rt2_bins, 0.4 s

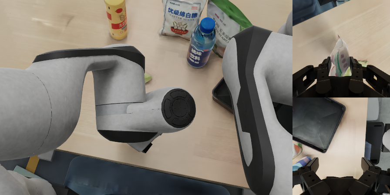R 326 -253 306, -1 2 -100, -100 1 1, 85. L 269 22 131, 21 31 -93, 38 85 37, 38. Camera -21 -70 1031, 36 8 -93, 21 -98 0

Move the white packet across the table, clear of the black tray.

0 128 128 128 128 128 128 0 127 130 119 129 128 129 141
